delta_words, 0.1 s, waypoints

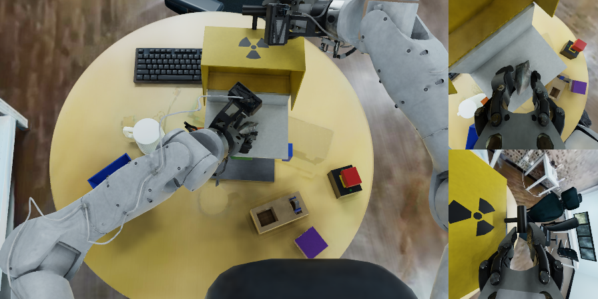R 91 589 510, -75 45 49, 4 -70 71, 20. L 51 776 323, 49 69 53, 74 0 -68, 33. Camera 1030, 0 94 33, 100 0 0

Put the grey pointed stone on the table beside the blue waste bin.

R left 1 down 1 tipaway 1 close 20 L left 45 up 10 near 52 tipaway 2 ccw 9 tipright 1 close 33
